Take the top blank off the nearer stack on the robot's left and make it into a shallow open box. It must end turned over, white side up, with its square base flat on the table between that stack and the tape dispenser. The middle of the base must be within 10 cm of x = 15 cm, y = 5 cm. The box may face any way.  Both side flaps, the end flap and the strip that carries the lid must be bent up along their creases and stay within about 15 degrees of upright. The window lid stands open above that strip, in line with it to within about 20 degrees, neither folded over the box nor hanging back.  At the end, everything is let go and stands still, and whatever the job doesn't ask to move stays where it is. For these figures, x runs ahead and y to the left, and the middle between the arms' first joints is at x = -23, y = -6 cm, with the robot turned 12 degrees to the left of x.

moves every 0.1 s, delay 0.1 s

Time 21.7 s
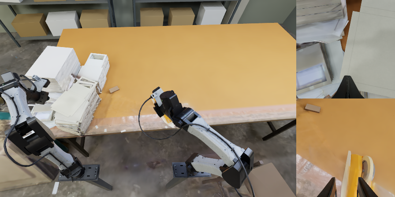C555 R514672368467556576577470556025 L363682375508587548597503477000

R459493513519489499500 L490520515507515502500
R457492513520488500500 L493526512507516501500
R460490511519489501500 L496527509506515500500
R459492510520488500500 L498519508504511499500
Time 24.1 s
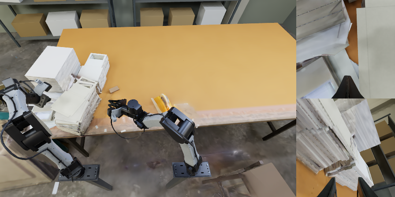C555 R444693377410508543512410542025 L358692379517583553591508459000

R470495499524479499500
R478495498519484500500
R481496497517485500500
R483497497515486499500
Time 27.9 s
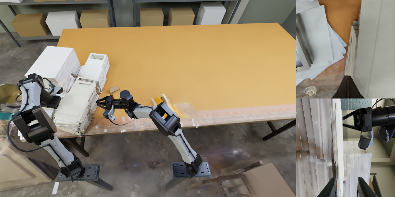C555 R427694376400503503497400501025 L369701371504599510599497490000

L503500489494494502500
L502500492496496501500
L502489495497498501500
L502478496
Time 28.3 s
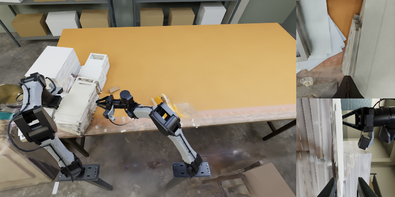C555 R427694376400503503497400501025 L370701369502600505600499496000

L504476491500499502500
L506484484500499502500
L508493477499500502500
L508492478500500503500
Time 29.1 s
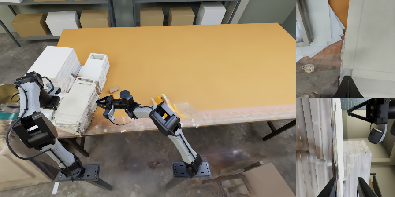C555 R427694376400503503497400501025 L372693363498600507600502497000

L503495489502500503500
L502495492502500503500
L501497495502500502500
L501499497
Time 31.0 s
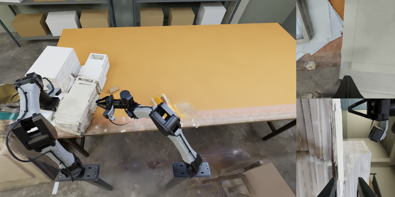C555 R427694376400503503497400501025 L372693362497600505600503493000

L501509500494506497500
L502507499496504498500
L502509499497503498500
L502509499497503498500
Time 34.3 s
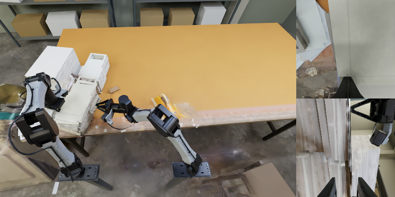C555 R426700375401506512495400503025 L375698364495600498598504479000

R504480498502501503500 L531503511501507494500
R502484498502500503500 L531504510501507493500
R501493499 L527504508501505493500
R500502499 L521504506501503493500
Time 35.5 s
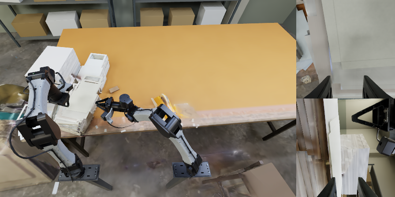C555 R427694375401502513498400501025 L386687367500599511597502477036

R500503501 L512461489517488496500
R500503501 L513464488516488496500
R500503501 L514466488516489496500
R499503500 L514464487516489497500
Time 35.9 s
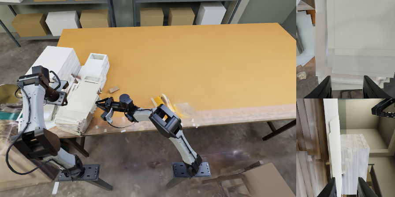C555 R427694375401502513498400501025 L390677363500597525599503488036

R499503500 L514462487517490498500
R499503500 L513466489515491498500
R500503501 L513472491513493498500
R500503501 L511477493511494498500
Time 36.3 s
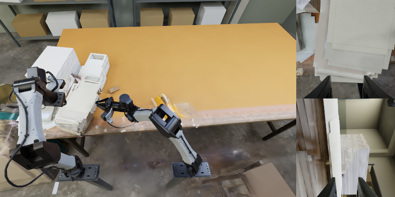C555 R427694375401502513498400501025 L392669359498594535600503497036

R500503500 L510480493510495498500
R499503500 L509480494510496499500
R499503500 L508480494510496499500
R500503500 L508480494510496499500
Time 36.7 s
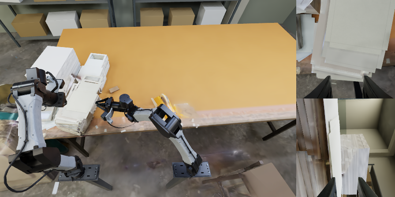C555 R427694375401502513498400501025 L395666358498592539600502501036

R500503500 L507480494510496499500
R500502500 L507482495509497500500
R500502500 L505484496508498500500
R500502500 L504486497507498500500
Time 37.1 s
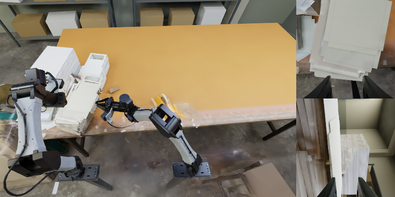C555 R427694375401502513498400501025 L396664357498591542600501503036

R500502500 L502487497507498500500
L502487497507498500500
L502487497507498500500
L502488498506499500500
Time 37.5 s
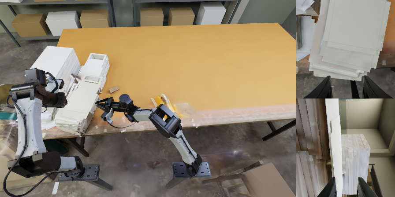C555 R427694375401502513498400501025 L396663356498590543600501504036

L501492501504499500500
L501496503
L500498504
L500498503
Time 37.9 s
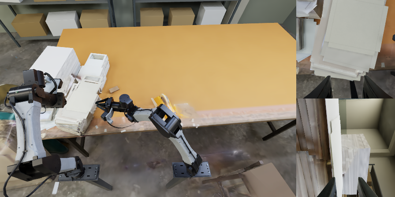C555 R427694375401502513498400501025 L397661355497589546600501505036

L500499502
L500499502
L500499502
hold
hold
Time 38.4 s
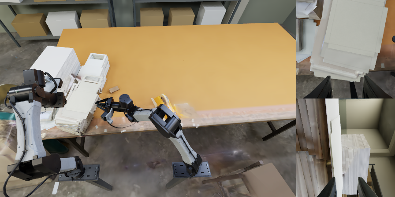C555 R427694375401502513498400501025 L397661356497589546600501505036

hold
hold
hold
hold
R497504486500502499524
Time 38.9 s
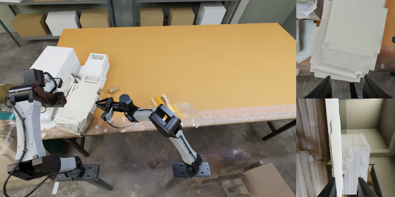C555 R427694375401502513498400501025 L397661356497588547600501505036

R495508472500504499524
R493507466500505500513
R490495459503505503500
R491480464505506506500
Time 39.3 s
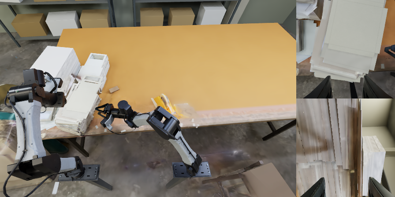C555 R426705366402510515491401506048 L397661356497588547600501505036

R495473471506508508500
R498466484506507509500
R499460495506505510500
R501458503506504510500
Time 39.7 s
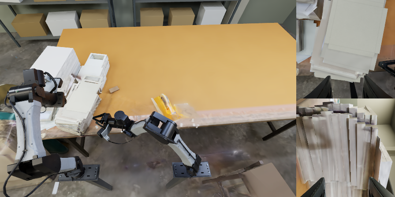C555 R424709356402512518489401505048 L397661356497588547600501505036

R495463505505502509500
R489466505505502508500
R489467504505501508500
R487471505504501507500
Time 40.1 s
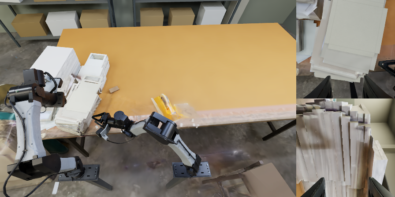C555 R423706357402508520492400504048 L397661356497588547600501505036

R486481503503500504500
R485485502502500503500
R488490501
R490493499
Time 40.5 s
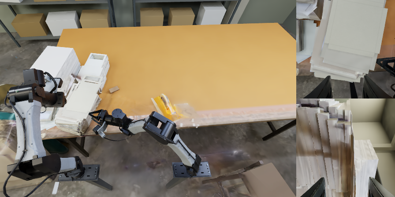C555 R420701359402504521496400501048 L397661356497588547600501505036

R490492499
R488490500
R487487500
R489488499
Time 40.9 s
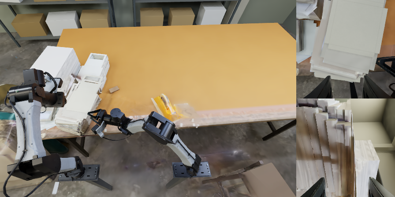C555 R418701359402505521496400502048 L397661356497588547600501505036

R492491498
R494493498
R495494498
R495493498
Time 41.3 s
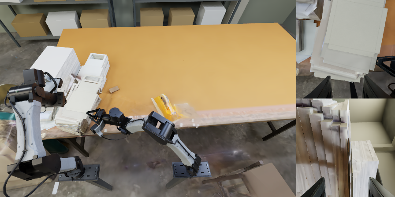C555 R417700360402505521495400502048 L397661356497588547600501505036

R495492498
R495492498
R497494498
R499498499
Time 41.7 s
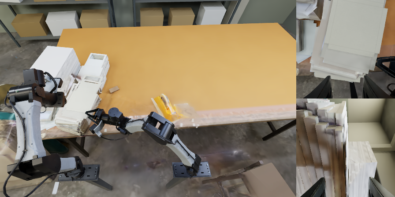C555 R416699359402503521497400501048 L397661356497588547600501505036

R500500500
hold
hold
R500501501 L492509507497502501464
R500501501 L483518515493504501464
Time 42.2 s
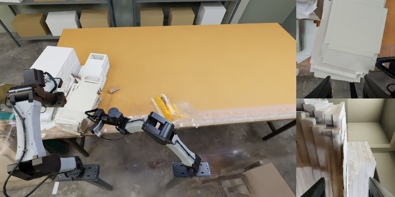C555 R415698359402503521497400501048 L397661356497588547600501505026

R500501500 L476528522490505502485
L472533524488506503500
L474534522488508503500
L475533520488509504500
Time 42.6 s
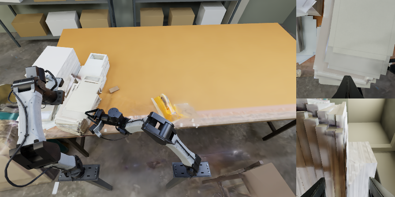C555 R415699359402504521497400501048 L391670362499593536600501500000

R500499500501500501482 L476535517487509505500
R500498500501500501482 L478538514486509505500
R500499500500500501477 L482539508485509506500
R500499500500500501486 L485536504486508505500
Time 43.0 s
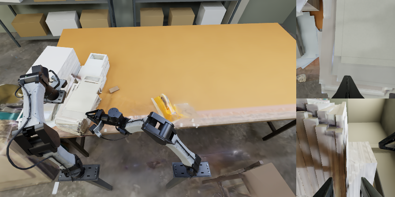C555 R415699359402503521497400501028 L386682368500598522600502491000

R500499500500500501492 L488530500488506505500
R500499500500500500483 L491527498486504502500
R500500500500500500483 L493526496485503500500
L496524495484502498500
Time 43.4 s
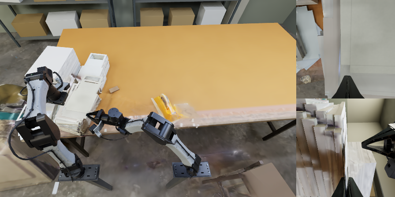C555 R415699359402503521497400501003 L382690370498599512599503486000

L498518492487501498500
L499509490490501499500
L500504489493501499500
L500506491494501500500
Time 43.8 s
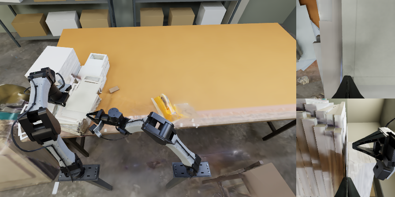C555 R415699359402503521497400501001 L382694371500600504599500485000

L500510491494501500500
L500513491494501500500
L500516491494501499500
L500519490494501499500
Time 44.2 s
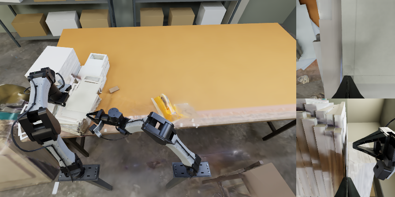C555 R415699359402503521497400501001 L382695371500600503599500485000

L500515492495501499500
L500512492495501500500
L500508493496500500500
L500508492495500500500
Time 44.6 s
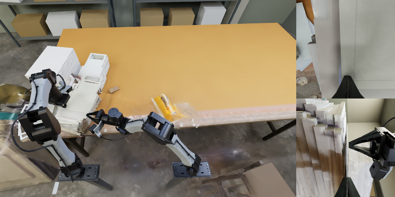C555 R415699359402503521497400501001 L382697370500600502599500484000

L500508491495500500500
L500508491495500500500
L500507492495500499500
L500505494496500499500
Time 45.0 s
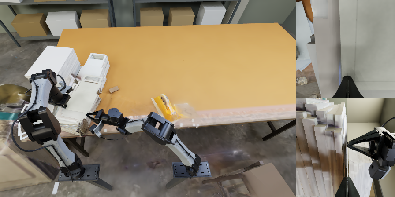C555 R415699359402503521497400500001 L382698370500600502599500484000

L500505494497500499500
L500505495497500499500
L501505495497500499500
L501504495497501499500
L501504495
L501504495
L501504495
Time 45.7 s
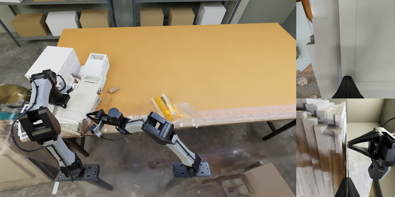C555 R415699359402503521497400500001 L382698370500600502599500484000

L502504495
L502504495
L502504495
L501504495
L501504495
L501498495
L500493494
L500493491
L499493489
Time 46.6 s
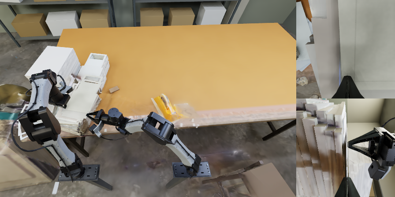C555 R415699359402503521497400500001 L382698370500600501599500483000

L498494491
L498494493
L499497494
L499500494
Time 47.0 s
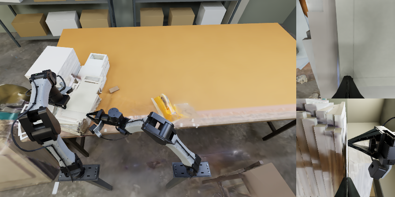C555 R415699359402503521497400501001 L382698369501600499598499482000

L499503494
L499505495
L499504495
L499504494
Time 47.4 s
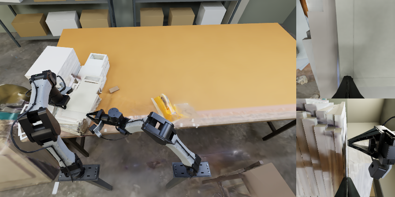C555 R415699359402503521497400501001 L382698369500600501598500482000

L499504494
L499504495
L499504495497498499500
L499504494497498499500
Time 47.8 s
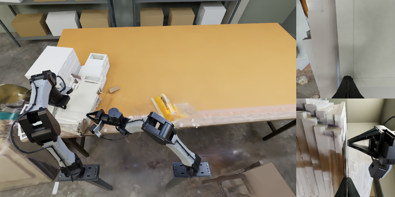C555 R415699359402503521497400501001 L382698369500600501598500482000

L499504495498498499500
L499504495498498499500
L499504495497498499500
L499504495497498499500
L499504494497498499500
L499504495497498499500
L499504495497498499500
L499502496497498499500
L499501497497498499500
R498500498500499500500 L499501497497498499500
R495500496500497500500 L499501498497498499500
R493500494500496500500 L499501497497499499500
R491500493500495500500 L499501497
R490500491500494500500 L500502497498499499500
R489500489500493500500 L501502497498498498500
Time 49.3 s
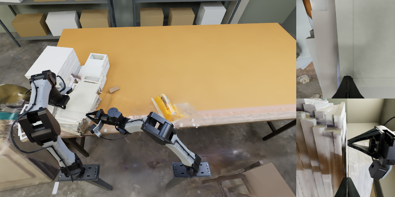C555 R414699359402503520497400501001 L381698369499600501598502482000

R491500489500494500500 L503502497498499497500
R490500487500493500500 L504502497498499497500
R489500485500492500500 L505502497498499496500
R489499484500492500500 L505502497498499497500
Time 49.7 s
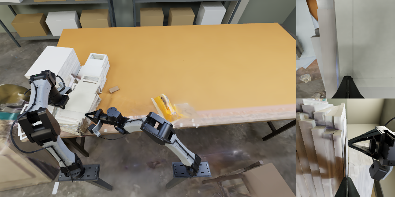C555 R413699359402503519497400501001 L380698369497600501598503483000

R491499484500492500500 L506502497498499496500
R492500484500493500500 L506502497498499496500
R493500484500493500500 L506502498498499496500
R493499484501493500500 L506502498498500496500
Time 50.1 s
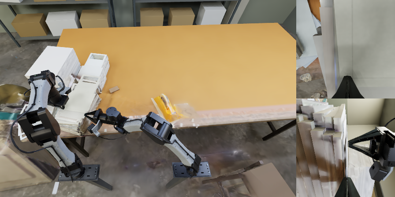C555 R412699359402503519497400501001 L379698368497600501599503483000

R493499484500493500500 L506502498498500497500
R493500485500493500500 L506501498498500497500
R494500485500494500500 L506502498498500497500
R495500486501494500500 L506501498499500497500
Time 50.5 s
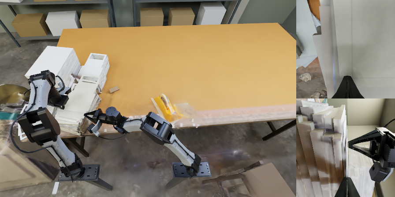C555 R412699359402503518497400501001 L379698368498600500599502484000

R496500487501495500500 L506502499499500497500
R497500488501495500500 L506502499499500497500
R497499488500495500500 L506502499499500497500
R497499489500495500500 L506502500499500497500
R497500490500496500500 L505501500
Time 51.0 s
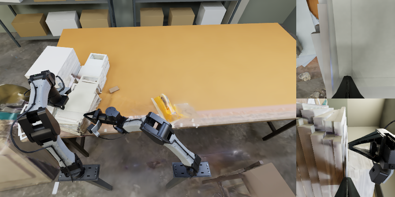C555 R411699359401503517497400501001 L379698368498600500599502484000

R498499490500496500500 L505501500
R499500493 L505502502
R500500498 L505502504
R501500502 L504502506
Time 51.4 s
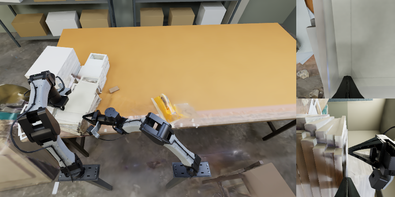C555 R410699355401503513497400501001 L380698366499600497599501484000

R501499503 L504502506
R501500503 L504502507502500498500
R501500503 L504502507502500498500
R501500503 L504502507502500498500
R501500503 L503502507503500498500
R501500503 L504501507503500498500
R501500503 L504502507503500498500
R501500503 L504502507503500498500
R501499503 L502496504503500498500
R501500503 L500490501503500498500
R501500503 L501481500503500498500
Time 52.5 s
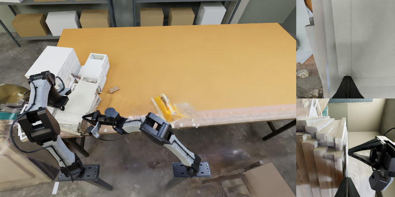C555 R410699355401503511497400501001 L380698366499600497599500484000

R501500503 L503473501503500498500
R502501508501504500514 L503460504512497500536
R505502519501508499514 L501449506522494502536
R507502526501510499519 L505442503528492503524
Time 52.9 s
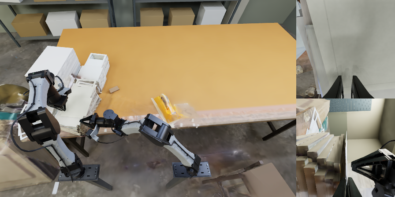C555 R408698349400501504499400501008 L382694364504600494599495484024

R507507522500509497509 L508435500532490504500
R506509521500509497505 L507446502527491504500
R509511519500508496515 L509452502526491503500
R512511515500507496515 L512456502525491503500
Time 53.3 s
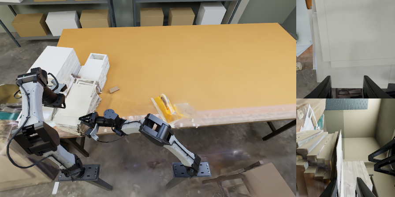C555 R409696350400498506502400500025 L386680360504599514600497491036

R513514510499505495508 L514456501525491503500
R517518507498503494513 L518449499527491504500
R519517504498502494513 L520447498528491504500
R520504500500500498507 L521449496527491503500
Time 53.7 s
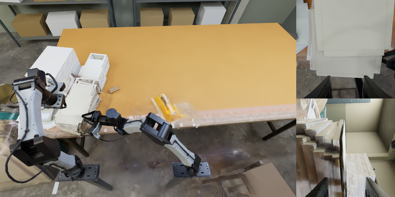C555 R413701354401504512497400502044 L393672356502596527600498498036

R520481504503499504500 L512460501523493503500
R521466510505498507500 L503470507518494503500
R518457517506498510500 L496479512514495503500
R514455518507497510500 L494481515513497503500
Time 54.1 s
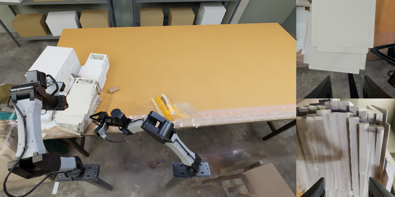C555 R420710360402512516488401507048 L398665352501593537600498502036

R509459512507496510500 L494481515513498504500
R502462500507494509500 L494481515513498504500
R498462496507494509500 L495481513512498504500
R497462497507494509500 L496483510511499504500
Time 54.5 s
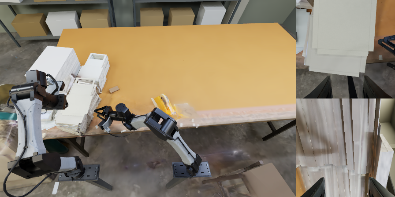C555 R425708367402512518490401507048 L398665354500592540600498504036

R497462499507494509500 L496486507508499503500
R498463502507495509500 L497489505506500503500
R498466502507495508500 L498494503503500502500
R497470500506495507500 L499498502
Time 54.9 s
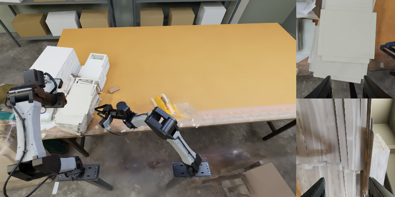C555 R425706370402509517492401506048 L397661356497588547600500504036

R496472499506495507500
R496475497506495506500
R496477495505495506500
R496479493505495505500
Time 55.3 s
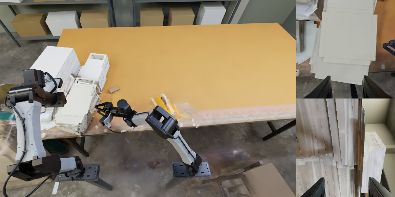C555 R425704372402508518493400506048 L397661356497588547600501505036

R495480492505495505500
R495479492505495505500
R495478493505495506500
R496480494505496505500
